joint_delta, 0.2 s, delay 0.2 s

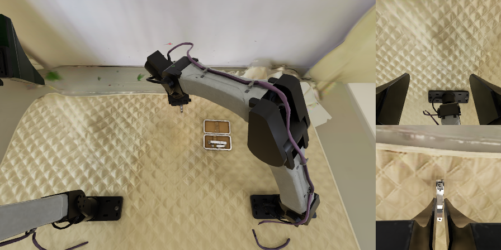R joints 46 135 112 -49 21 36, 382 23 35, 46 -3 -89, 8 -99 8, 10. L joints 12 85 109 -86 6 10, 276 359 308, 48 0 -88, 1 -100 0, 87. Camera 60 0 563, 39 -1 -92, -1 -100 1

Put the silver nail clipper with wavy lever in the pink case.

R466233156689336186490
